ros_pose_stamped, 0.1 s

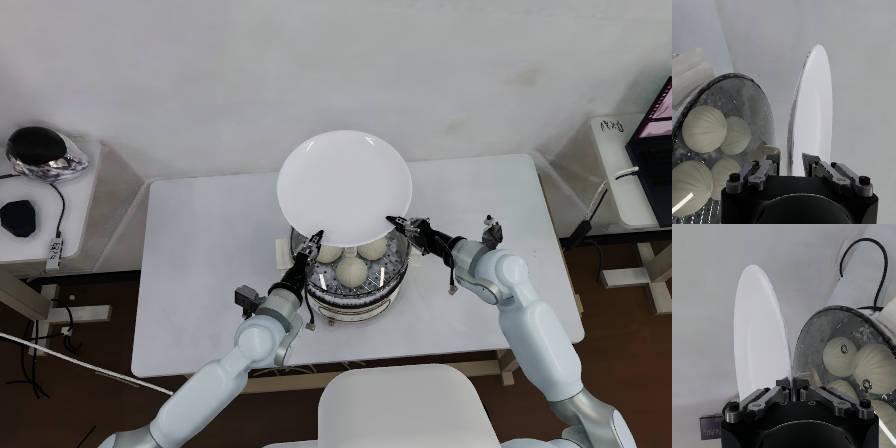R 571 -124 321, 68 64 -37, -26 -26 -93, 7. L 536 35 325, 84 -42 -34, 30 -16 94, 28. Camera 0 18 1390, 47 -2 -88, -8 -100 -2
right_pose: {position: {x: 0.5713, y: -0.1245, z: 0.3207}, orientation: {x: -0.761, y: 0.325, z: -0.224, w: 0.515}}
right_gripper: {position: 0.0072}
left_pose: {position: {x: 0.5360, y: 0.0349, z: 0.3252}, orientation: {x: 0.697, y: 0.428, z: 0.306, w: 0.487}}
left_gripper: {position: 0.0279}

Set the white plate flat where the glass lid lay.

right_gripper: {position: 0.0000}
left_pose: {position: {x: 0.5427, y: 0.0299, z: 0.3225}, orientation: {x: 0.698, y: 0.426, z: 0.307, w: 0.486}}
left_gripper: {position: 0.0217}
